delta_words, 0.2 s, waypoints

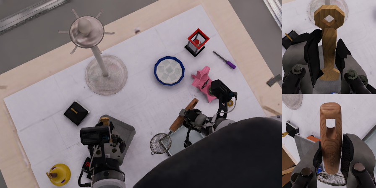R 131 990 153, -47 77 43, 69 63 -37, 23. L -92 910 105, -10 49 86, 99 -1 13, 14. Camera 1134, 0 98 21, 100 0 0

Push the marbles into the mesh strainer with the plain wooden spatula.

R left 49 down 35 near 59 tipnear 9 ccw 1 tipright 5 close 14 L right 0 cw 1 close 14
